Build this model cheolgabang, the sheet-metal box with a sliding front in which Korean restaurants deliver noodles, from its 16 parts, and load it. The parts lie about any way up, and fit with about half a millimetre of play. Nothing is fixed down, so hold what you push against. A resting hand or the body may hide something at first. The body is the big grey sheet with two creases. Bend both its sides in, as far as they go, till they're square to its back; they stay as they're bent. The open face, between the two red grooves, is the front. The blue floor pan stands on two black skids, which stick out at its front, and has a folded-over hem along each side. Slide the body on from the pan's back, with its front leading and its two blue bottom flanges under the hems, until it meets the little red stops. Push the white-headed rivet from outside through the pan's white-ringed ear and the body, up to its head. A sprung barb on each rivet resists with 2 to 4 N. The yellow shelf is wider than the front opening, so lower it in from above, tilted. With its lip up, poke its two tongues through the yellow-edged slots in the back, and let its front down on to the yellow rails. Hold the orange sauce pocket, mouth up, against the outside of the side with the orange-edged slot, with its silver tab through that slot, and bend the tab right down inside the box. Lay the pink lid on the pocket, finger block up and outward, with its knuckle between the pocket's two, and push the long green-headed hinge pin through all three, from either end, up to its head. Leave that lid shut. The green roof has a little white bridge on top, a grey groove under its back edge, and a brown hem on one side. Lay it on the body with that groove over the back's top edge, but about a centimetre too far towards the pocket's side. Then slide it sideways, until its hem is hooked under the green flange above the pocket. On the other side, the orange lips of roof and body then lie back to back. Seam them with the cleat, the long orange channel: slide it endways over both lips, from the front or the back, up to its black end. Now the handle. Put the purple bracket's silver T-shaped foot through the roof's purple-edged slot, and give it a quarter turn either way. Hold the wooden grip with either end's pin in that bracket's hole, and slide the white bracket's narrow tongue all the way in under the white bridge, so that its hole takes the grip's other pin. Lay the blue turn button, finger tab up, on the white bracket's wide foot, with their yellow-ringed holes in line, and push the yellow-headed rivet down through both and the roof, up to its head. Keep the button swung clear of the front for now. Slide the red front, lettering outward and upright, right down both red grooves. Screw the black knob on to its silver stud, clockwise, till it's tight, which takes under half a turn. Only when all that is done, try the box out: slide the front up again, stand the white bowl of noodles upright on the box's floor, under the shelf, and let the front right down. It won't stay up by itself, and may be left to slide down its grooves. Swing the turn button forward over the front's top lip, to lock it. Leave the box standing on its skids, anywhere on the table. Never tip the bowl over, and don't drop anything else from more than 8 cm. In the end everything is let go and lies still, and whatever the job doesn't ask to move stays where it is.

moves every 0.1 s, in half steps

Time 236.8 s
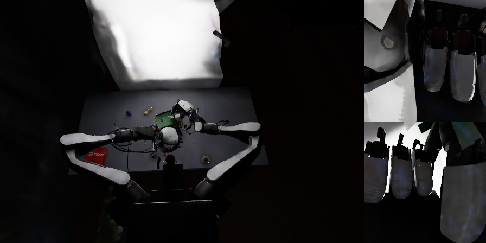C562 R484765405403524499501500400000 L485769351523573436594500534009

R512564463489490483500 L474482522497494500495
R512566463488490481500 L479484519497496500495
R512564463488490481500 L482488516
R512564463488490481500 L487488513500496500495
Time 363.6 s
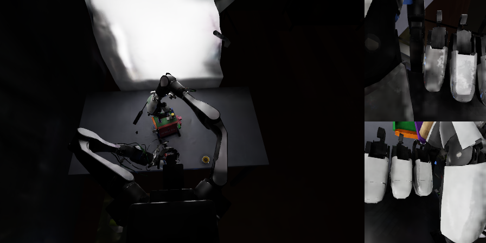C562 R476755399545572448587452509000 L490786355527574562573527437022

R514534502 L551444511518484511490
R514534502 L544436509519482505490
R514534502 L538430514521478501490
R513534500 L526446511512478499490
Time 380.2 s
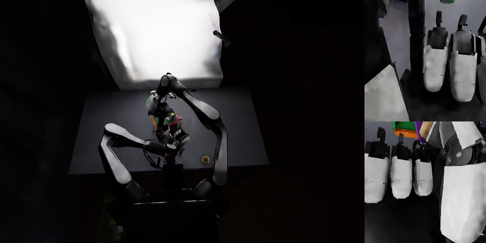C562 R476755399545572447588453509000 L483774385431546556567569527033

R517534502500500493500 L500500503500500500505
R517534502501500492500
R517534502501500492500 L497502500502496486500
R517534502501500492500 L496504498504494472500
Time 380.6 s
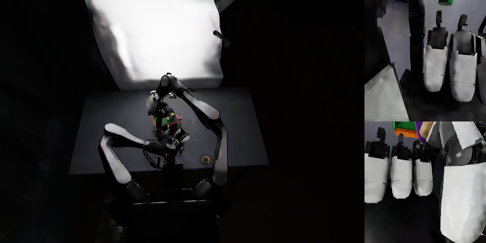C562 R476755399544572447588453509000 L482774385432550554571564529034

R517534502501502492500 L494502502507494467500
R517534502501502492500 L494504502507494467500
R517534502501500492500 L494500502510496467500
R517534502500500493500 L497498502511500469500
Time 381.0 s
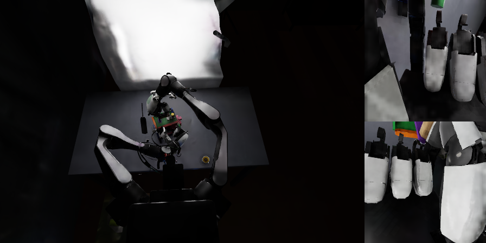C562 R476755399544572447588453509000 L482775385444564553583543536034

R517534502500500493500 L497496502514502469500
R516534501500500493500 L498494504517502469500
R516534501501500492500 L496494505518502471500
R516534501501500492500 L496496505518502471500
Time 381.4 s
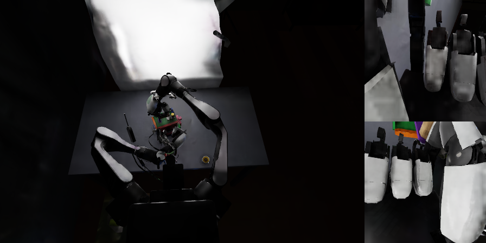C562 R476755399545572447588453509000 L482775385458570558590522539034

R517534502501500492500 L496496505518502471500
R517534502500500493500 L496496505518502471500
R517534502500500493500 L496494505520500470500
R516534501501500492500 L498494504519500468500
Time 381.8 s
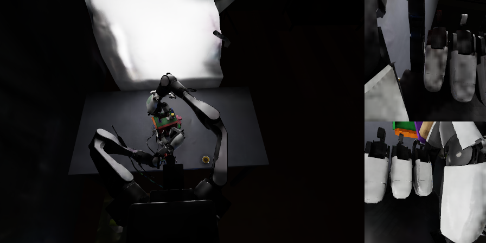C562 R476755399545572447588453509000 L481775385476571566592494539034

R516534501501500492500 L498496504519502468500
R517534502501502492500 L498500504517502469500
R517534502500500493500 L495506504508500484485
R516534501500500493500 L492514503499498496485
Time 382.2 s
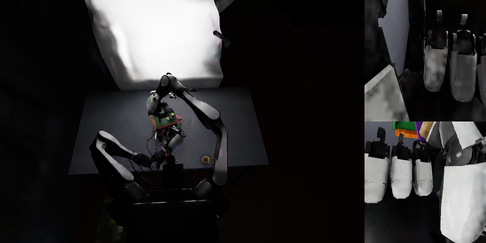C562 R476755399545572447588453509000 L482772385489566574590474536030

R516534501500500493500 L492518503494498499469
R516534501500500493500 L497512502497500502474
R516534501500500493500 L500508500497500502483
R516534501500502493500 L502508499497500502483
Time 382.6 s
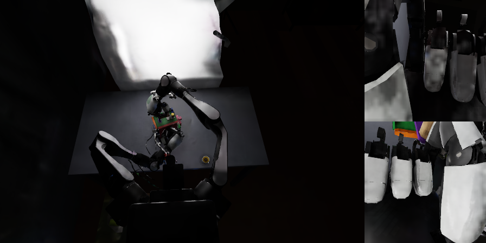C562 R476755399545572447588453509000 L481774385488567573589475537021

R516534501500502493500 L500508500497500500483
R516534501501500492500 L500506500
R514534499501500492500 L500504500
R516534501500502493500 L500504500
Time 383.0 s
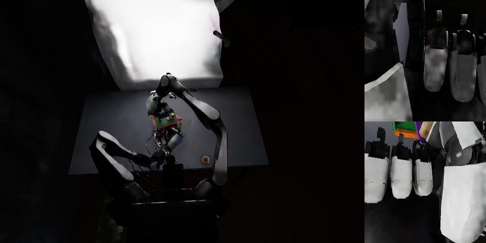C562 R476755399545572447587452509000 L481774385488567573589475537021

R514534502500500493500 L500506500
R514534502500500493500 L500506500
R516534501500500493500 L501504502
R517534502500502493500
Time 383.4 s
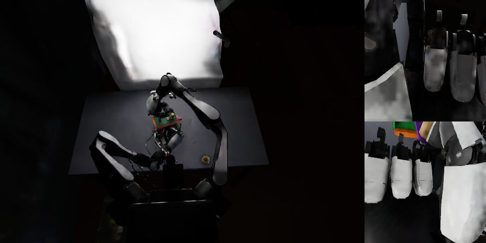C562 R476755399545572447588453509000 L481774385489567573589474537021

R516534501500500493500 L500504500
R516534501501500492500 L502502499496500505490
R516534501501500492500 L502498499496500508490
R517534502500502493500 L500498497494500512490
R517534502500502493500 L500498497494500512490
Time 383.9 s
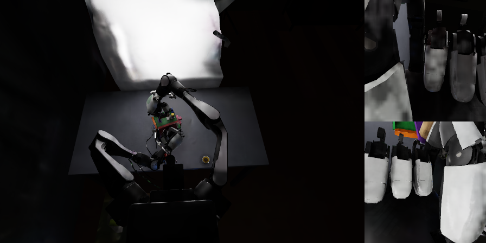C562 R476755399545572447588453509000 L481774385484568571591481538021

R516534501501500492500 L502500499494500512490
R516534501501500492500 L500500500494500515490
R516534501500502493500 L500500500494500515490
R516534501500500493500 L500500497493500513490
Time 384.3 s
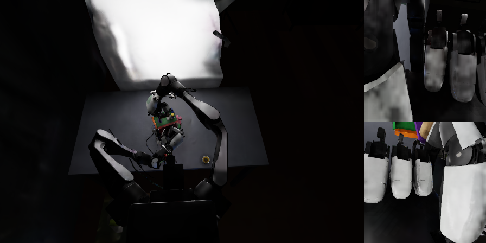C562 R476755399545572447588453509000 L481774385478569569592490539021

R514534502500500493500 L502498499494500512490
R514534502500500493500 L502498499494500512490
R516534501500500493500 L502500499496500508490
R517534502501500492500
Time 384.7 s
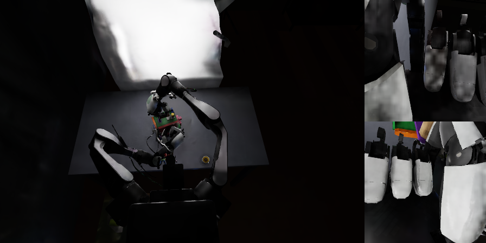C562 R476755399544572447588453509000 L481774385473570566592499539021

R516534501501500492500
R516534501501500492500
R517534502501502492500
R517534502501502492500
R516534501500500493500
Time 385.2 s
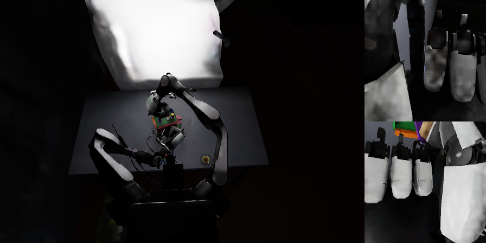C562 R476755399545572447588453509000 L481774385472570566592499539021

R514534502500500493500
R516534501500500493500 L500498500502500496490
R517534502500500493500 L498498501504500492490
R517534502501500492500 L498498501504500492490
R517534502501500492500 L498498501504500492490
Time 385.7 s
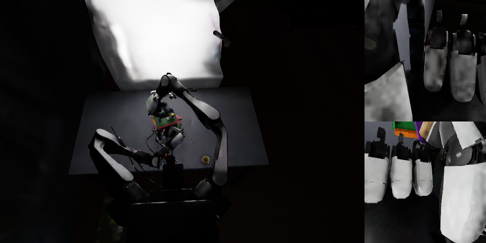C562 R476755399544572447588453509000 L481774385475570567592496539020

R517534502501502492500 L498498501504500495490
R517534502501502492500
R517534502501500492500
R517534502501500492500
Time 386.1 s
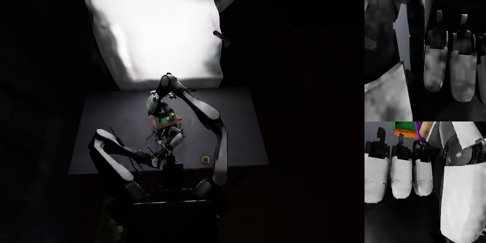C562 R476755399544572447588453509000 L481774385476569568592493539020

R506510501499500496500
R497488500500500500500
R488466511504494505500
R479446526506488511500
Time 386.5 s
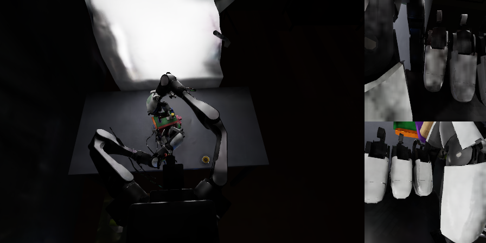C562 R476753401546573449588453511000 L481774385477569568592493539020

R487454530511484522540
R499472526513482527540
R516492518512478526540
R529500521512480526540
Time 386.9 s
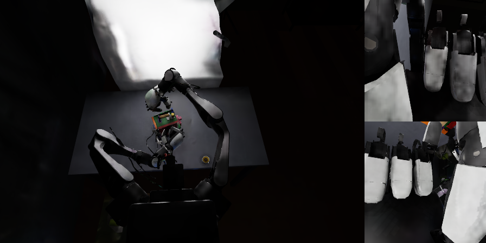C562 R475748406539585465592467522032 L481774385477569568592493539020

R528498517513480527538
R525496513513482527528
R527496509513482527518
R528496507515482529511
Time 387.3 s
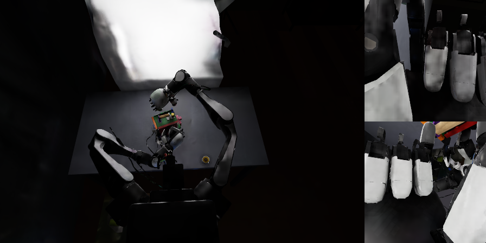C562 R478748410526595481592481533059 L481774385477569568592493539020

R534494502515484529507
R537494499513486530506
R541496494513486530505
R546496490515488529500
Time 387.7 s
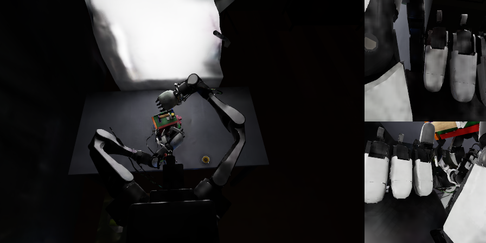C562 R484747410507600496590496544061 L481774385477569568592493539020

R552496483516488531500
R557494476517490532500
R567496466514492532500
R576496457513494530500
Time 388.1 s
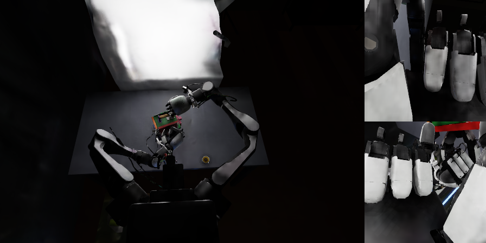C562 R493746406484598510585508553061 L481774385477569568592493539020

R556498468505498519500
R556498465504502515500
R555494460510500520500
R561492448507500522500
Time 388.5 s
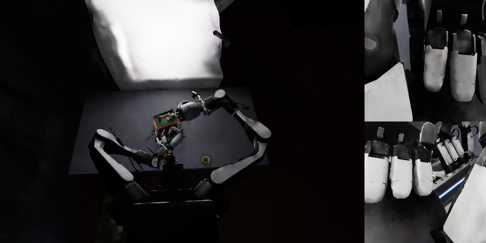C562 R502745399471594517582516556061 L481774385477569568592493539020

R574498449505504516500
R570496447504506515500
R568494443503506513500
R545494463500504507500
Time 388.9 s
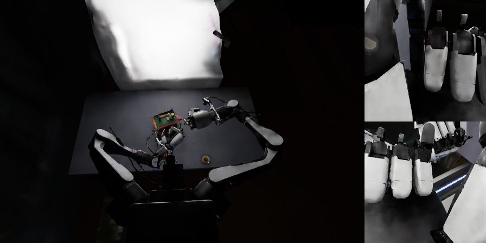C562 R514745389463590522581520555061 L481774385477569568592493539020

R545494463499504506500
R547492456503506508500
R558496441499506506500
R542496460497506502500
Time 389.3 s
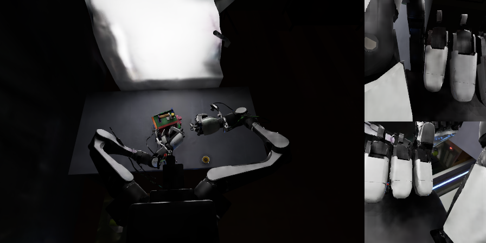C562 R523745381460588525582522553061 L481774385477569568592493539020

R538502461498508501500
R540508454502510503500
R548520438497510500500
R538540448500512497500
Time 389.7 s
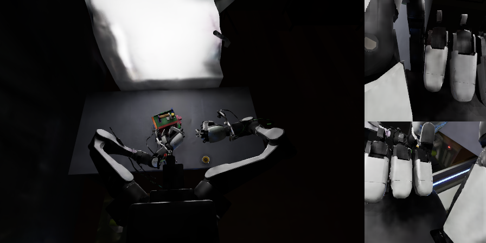C562 R530747373459586532584521550061 L481774385477569568592493539020

R524558462504512499500
R516574465503512500500
R507554472497508502500
R505554471501510502500
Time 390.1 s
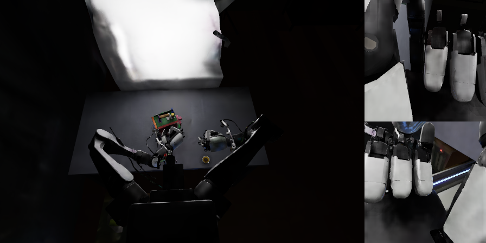C562 R533758367462584539587517547061 L481774385477569568592493539020

R506558475515512503500
R512574466513512500500
R505560471503508500500
R503554468506510501500
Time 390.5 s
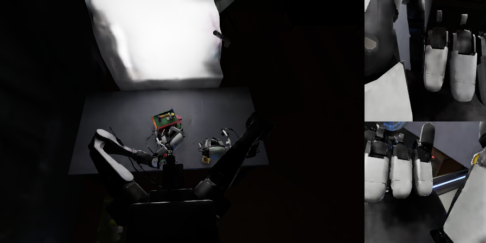C562 R535768362464580548589513544061 L481774385477569568592493539020

R504552462517512499500
R505562451513512497500
R501550459504508499500
R500538467506508501500
